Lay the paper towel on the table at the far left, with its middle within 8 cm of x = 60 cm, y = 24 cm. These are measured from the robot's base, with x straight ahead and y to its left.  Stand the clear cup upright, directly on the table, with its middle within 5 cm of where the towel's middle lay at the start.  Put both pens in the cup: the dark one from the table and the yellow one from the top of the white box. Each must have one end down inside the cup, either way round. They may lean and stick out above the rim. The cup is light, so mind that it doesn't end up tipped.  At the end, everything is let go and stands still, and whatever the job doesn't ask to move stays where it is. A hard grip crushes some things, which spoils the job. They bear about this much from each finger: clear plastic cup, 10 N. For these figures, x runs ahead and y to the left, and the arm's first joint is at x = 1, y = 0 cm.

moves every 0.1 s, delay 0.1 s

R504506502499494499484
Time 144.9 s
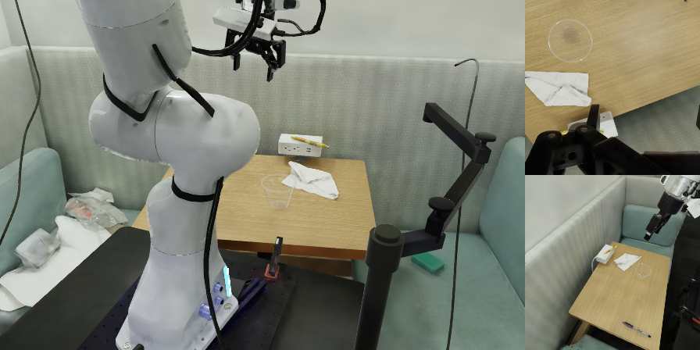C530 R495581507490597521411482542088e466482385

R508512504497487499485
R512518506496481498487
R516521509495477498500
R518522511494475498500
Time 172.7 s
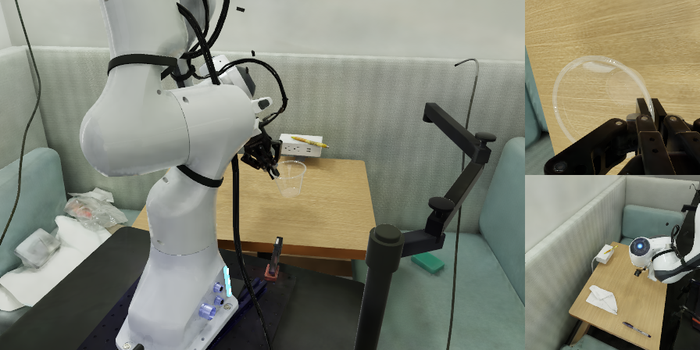C530 R510650503547587484417550526007e453502444

R500495494
R499495496
R499496498
R500498500
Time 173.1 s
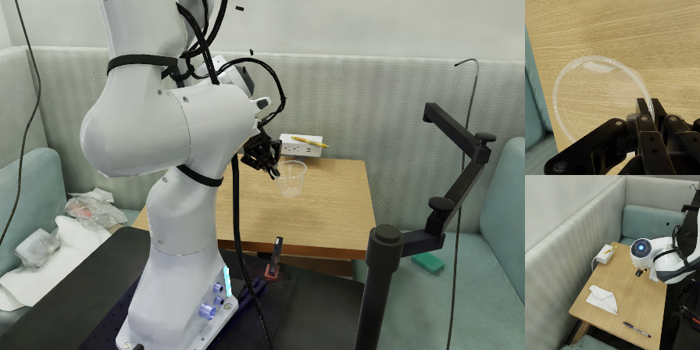C530 R510649501549586484418551526007e452501443

hold
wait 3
R507502510500498500500
R514502519500497500500
R522503532500495500500
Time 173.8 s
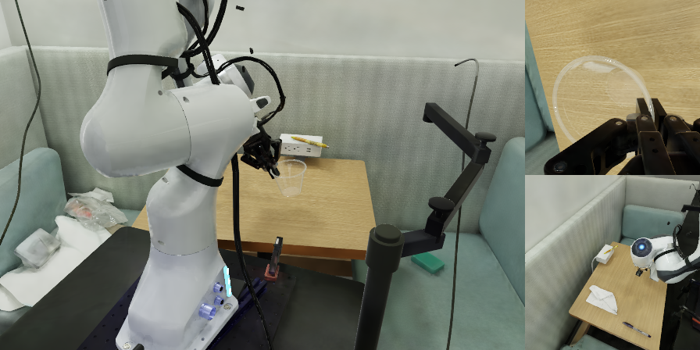C530 R511648502549586484419551527007e453501443

R529505542500492500500
R532508547499491500500
R532512549499490500500
R531515550499490500500
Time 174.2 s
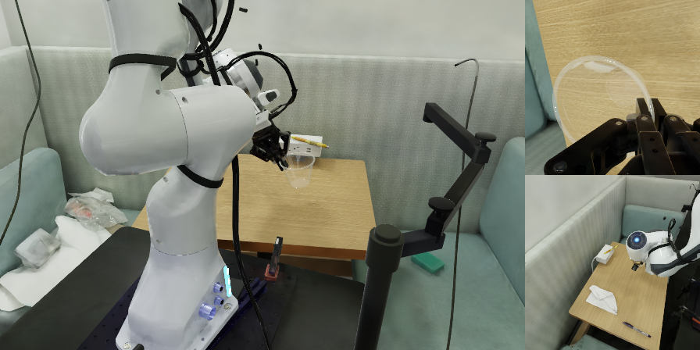C530 R518646510550586487418551524007e455503446

R528517549499491500500
R520517539499493501500
R516523534500493503500
R512527530500494505500
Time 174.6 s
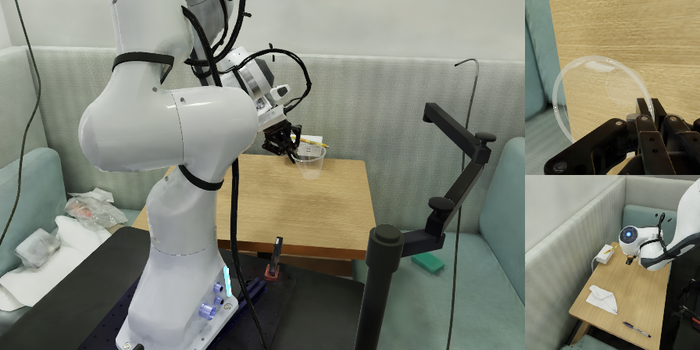C530 R526647520551585490417552518007e459508452

R510529527500494507500
R510528525500494507500
R508525522501495506500
R504524517501496506500
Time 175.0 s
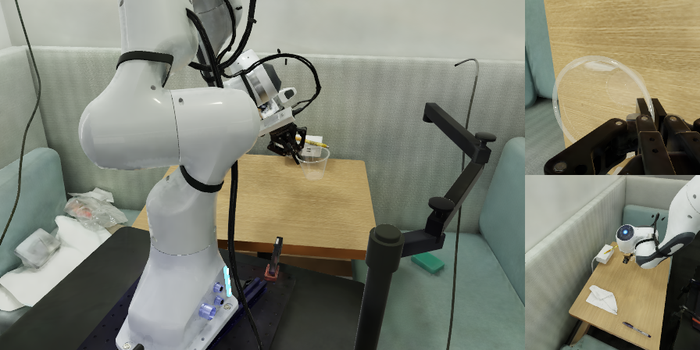C530 R530651526548587491414549515007e463512456

R500523513501497507500
R498524511501497508500
R498523509501497508500
R499523509501497508500
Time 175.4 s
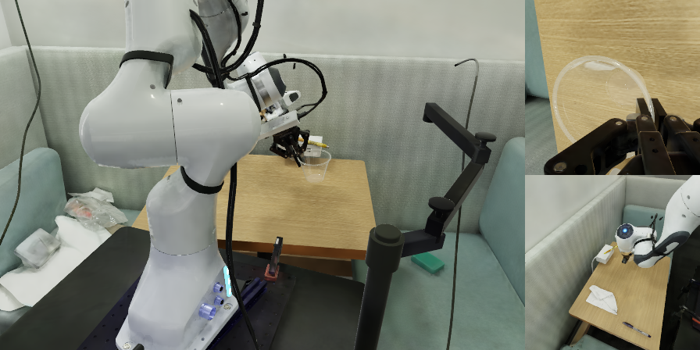C530 R531654527545589493412545515007e466514457

R499522508501498507500
R499519508501498505531
R498517508501498504531
R497515508501498503528
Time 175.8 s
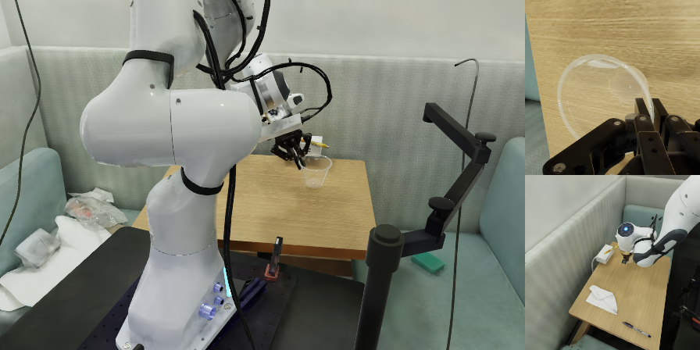C530 R531656528541591493410542515014e469515458

R497514508501498503519
R498514508500498503510
R498514507500498503500
R499513506500498502500
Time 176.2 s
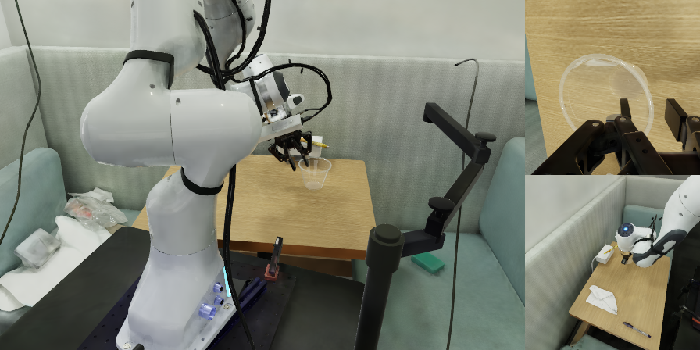C530 R530657528540591493410540515038e469515458

R500509504
R501505503
hold
R500498501
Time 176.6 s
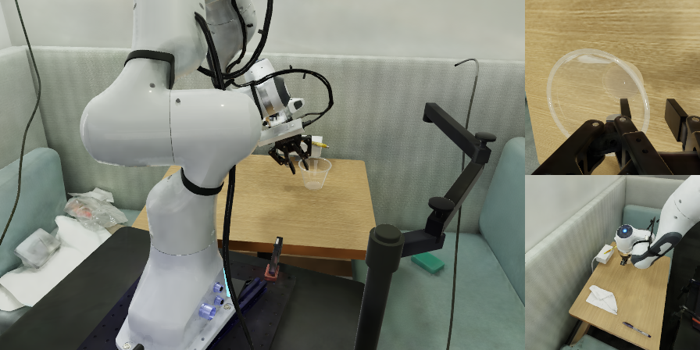C530 R530660530539592494409539513038e470518460

R499497499
R499497498
R499498498
R499498498
R499498498
R499498498
R499498498
R499498498
R499498498
R499498497
R499498497
R499499497
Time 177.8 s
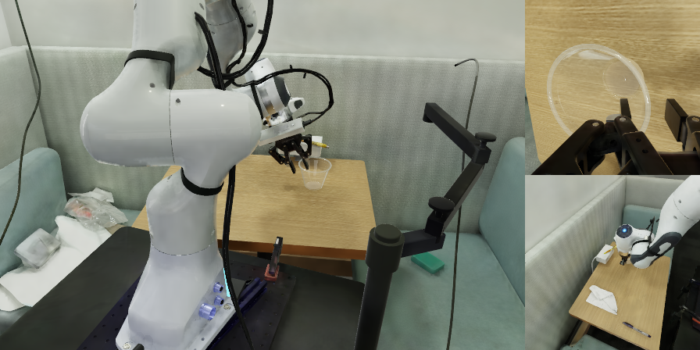C530 R531660530539592494409539513038e470518460

R499499497
R499500498
hold
hold
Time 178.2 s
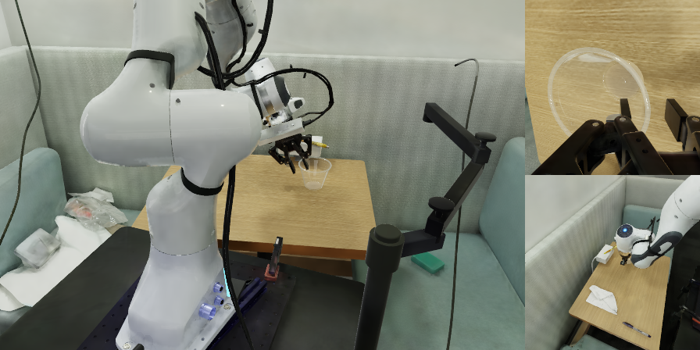C530 R530660530539592494409539513038e470517459

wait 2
R498487499500500501500
R495474498501500502500
R486455494501501505500
R476441489501501507500
R464453483501501507500
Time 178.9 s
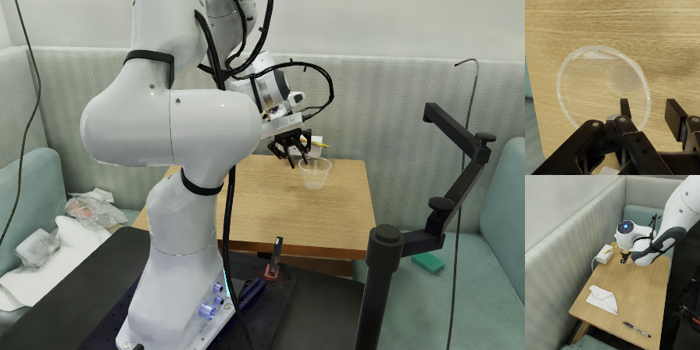C530 R529653530537593495408537514038e470513456

R455471478501501507500
R450491475501501507500
R462502479500502505500
R464507481501503504500
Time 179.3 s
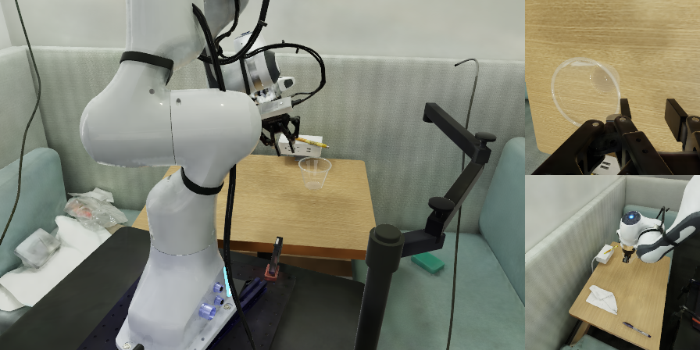C530 R515644524530595495406531513038e469502446

R464508484502504504500
R459508484503504504500
R467506489503504504500
R465506488503504504500
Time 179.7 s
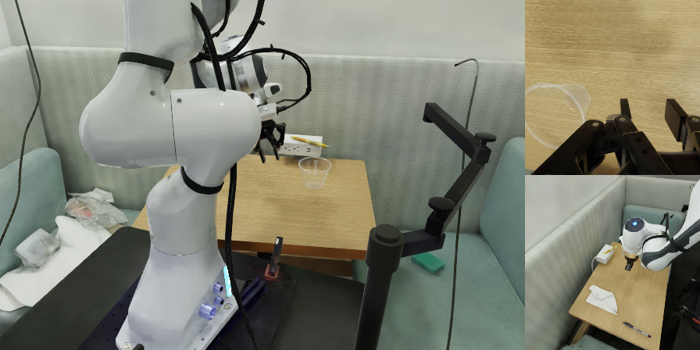C530 R506646519527596494405528514038e467500444

R464505488504504504500
R460506487504504504500
R467505490504504503500
R466505489503504504500
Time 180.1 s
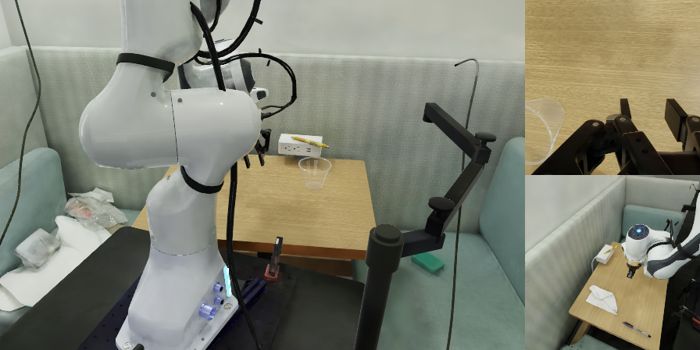C530 R493648514523597494404524515038e465498442

R464506489503504504500
R460507487504504505500
R468505490504504504500
R466505489504504504500
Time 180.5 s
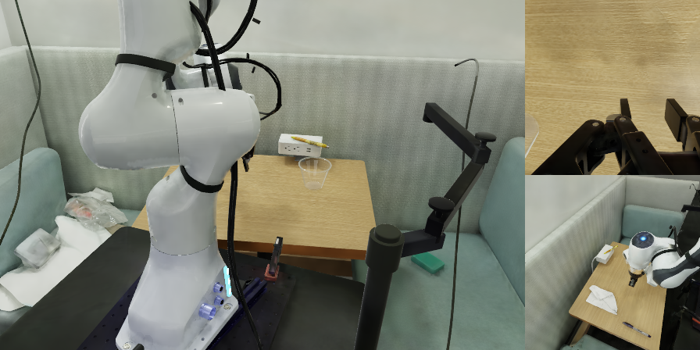C530 R483650511520598495403521516038e463497440

R465505489503504504500
R459506488503504504500
R467505491503504503500
R466505491503505504500
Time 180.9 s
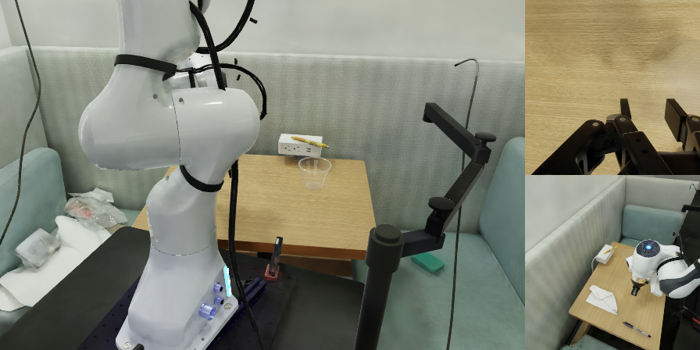C530 R472652506517598495403517516038e461496438

R464506490504505504500
R460507488504505504500
R468505491503504504500
R466505490503504504500
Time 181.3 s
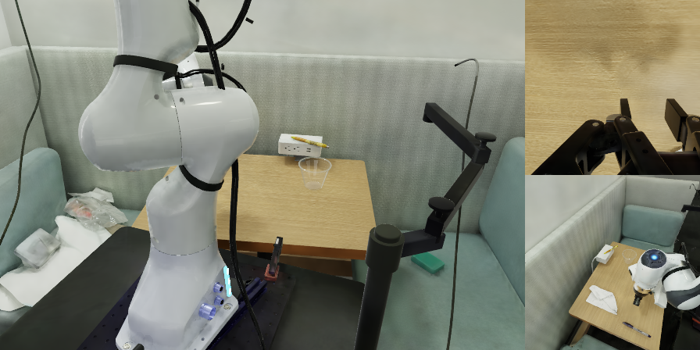C530 R461654502513599496403514518038e458496437

R464505491503505504500
R460506489503505504500
R467506491503505504500
R465506491503505504500
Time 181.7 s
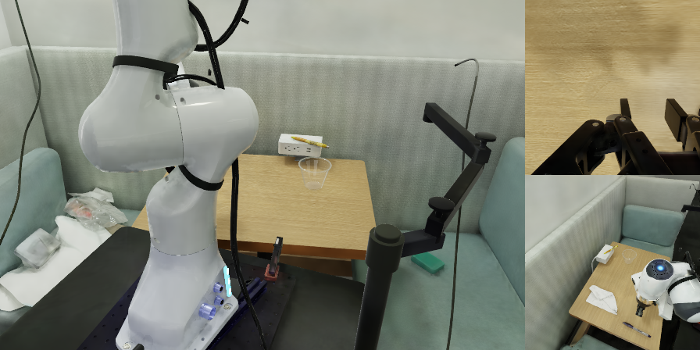C530 R450655498510599497402510518038e456496437

R465507490503505504500
R460509489503505504500
R467508492502504503500
R470515494502505504500
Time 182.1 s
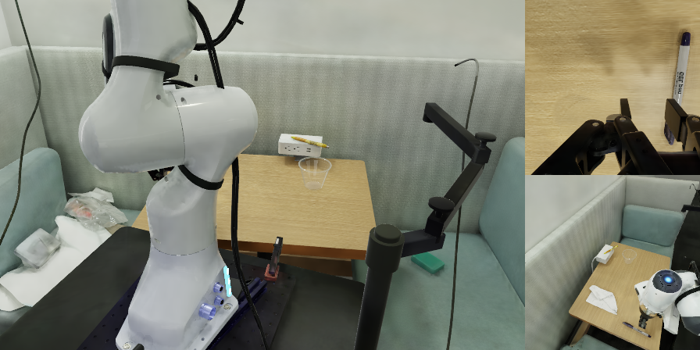C530 R439657493506600497402506519038e453496436

R476521497503505504500
R479526498503505504500
R483527498502505503500
R486525500502505503500
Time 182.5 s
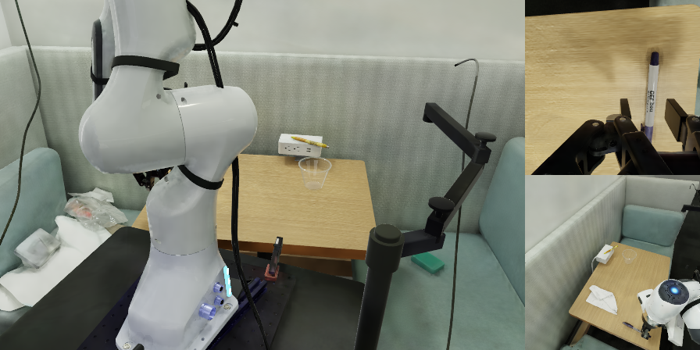C530 R431660490502600499402503520038e450497437

R491523504502505502500
R495521507502504502500
R498519509501504501500
R499518510501504501500
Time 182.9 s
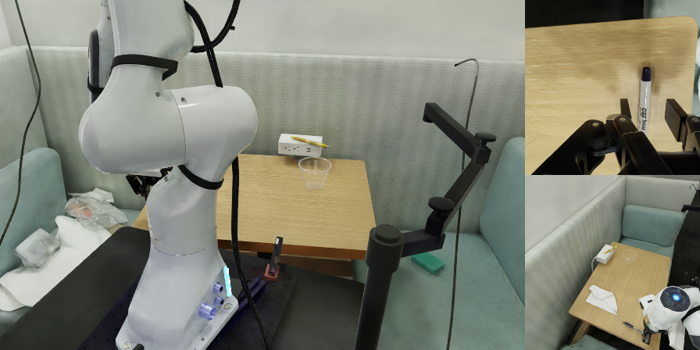C530 R429664488501600499402501520038e448500440

R499518511501504501500
R498519511502504501500
R498518511502504501500
R498516510501504501500
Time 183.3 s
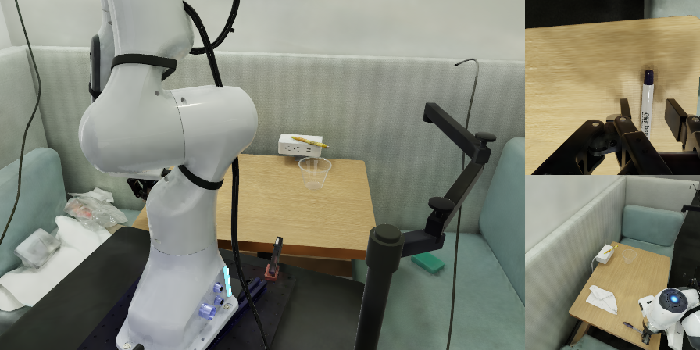C530 R429667488501600499402501521038e447502443

R498513510501504501500
R498510511501504501500
R499508511502504501500
R499508510502504501500
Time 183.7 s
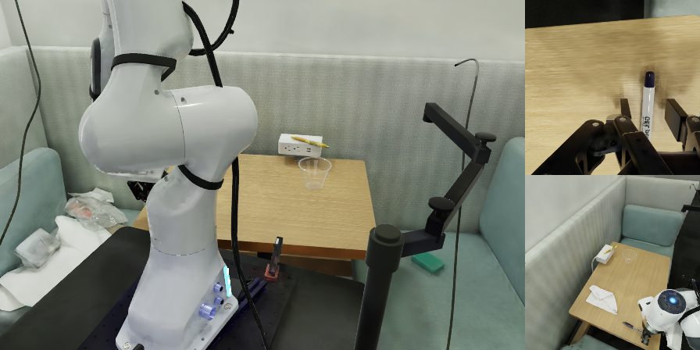C530 R428669488501600499402501521038e447504444

R499508509502504501500
R499508508501503501500
R499506505
R499504503
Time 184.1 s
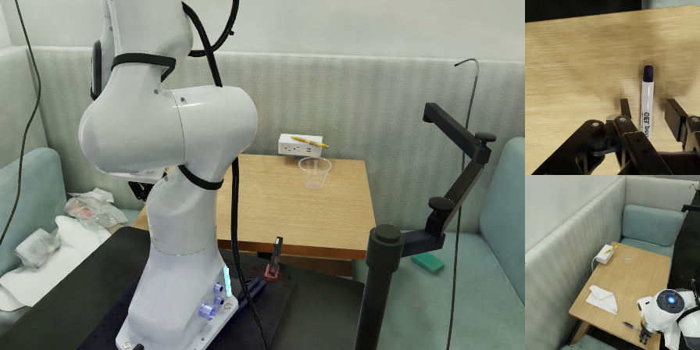C530 R428670490500600500403500523038e447505445

hold
hold
R499498499
R500498499
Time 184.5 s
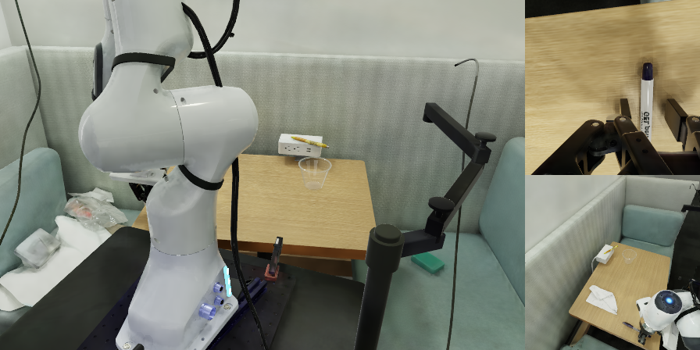C530 R428671491500600500403500524038e446506447

R501498499
R501498499
R501498499
R501498499
R501498499
R501498499
R501498499
R501498499
R501498499
R501498499
R501498499
R501499499
hold
R501500499500500499462
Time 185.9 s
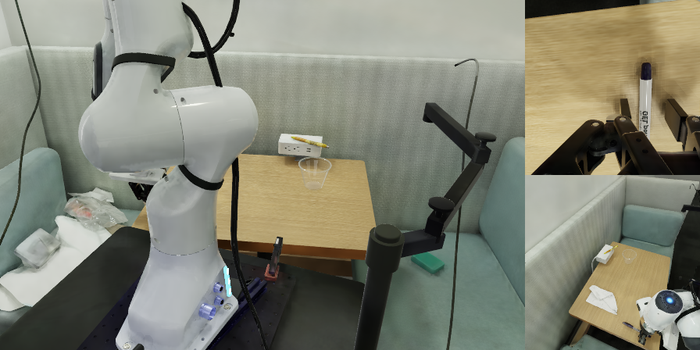C530 R428671491499600500403499524038e447506446

R501500500500500499462
R501500500500500499465
R500500500500500500474
R500500500500500500484
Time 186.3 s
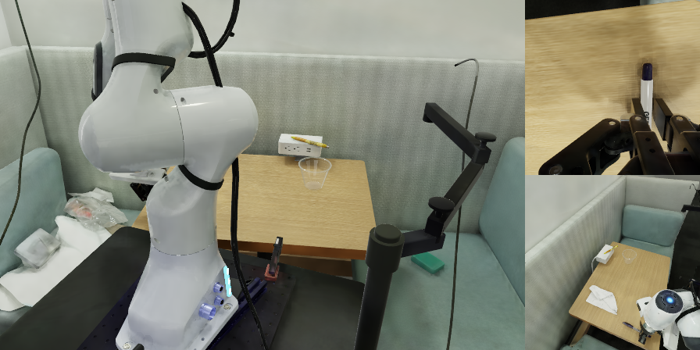C530 R428671491500600500403500524013e447506446

R500500500500500500491
R500500500500500500491
R500500500500500500491
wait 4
R501488500
R502476501
R517460504495494498491
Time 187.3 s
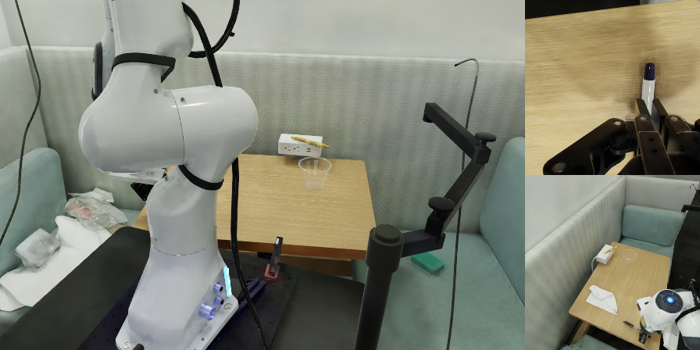C530 R428670491499600500403499524009e447505445

R531448506490489496491
R545441510487484495491
R553438515486482494491
R557441518486481494491
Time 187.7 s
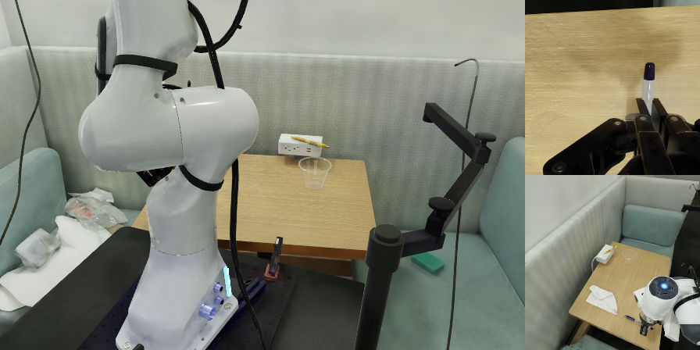C530 R436657491503600491401505516009e454497437

R558445518486480494491
R554457518487481494491
R551467517488482494491
R549475517488484494491
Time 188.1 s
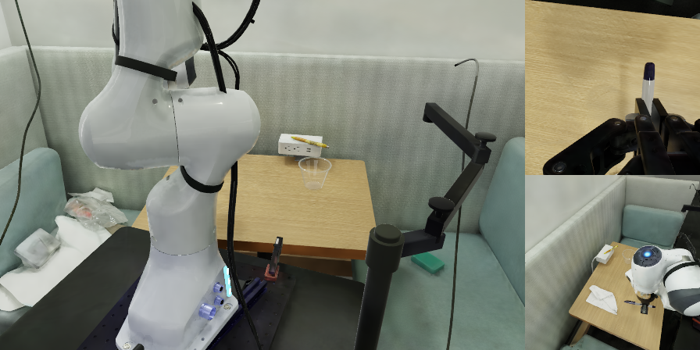C530 R451641495511597478401511498009e461491429

R549482518488484495491
R550486520489485495491
R552489522489485494491
R554494522489485494491
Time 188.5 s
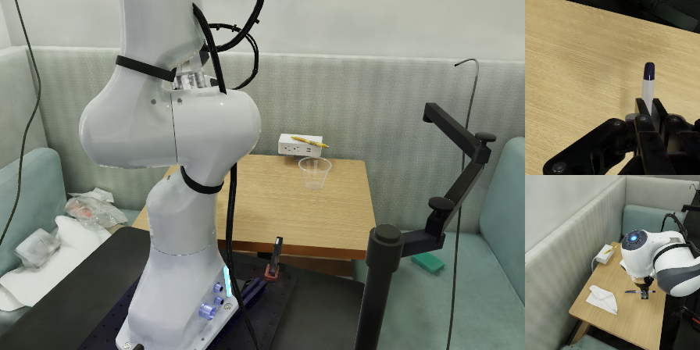C530 R464633497518594469402513483009e464490429

R555498523489485494491
R555501524488485494491
R541504520491489495491
R541505521491489495491
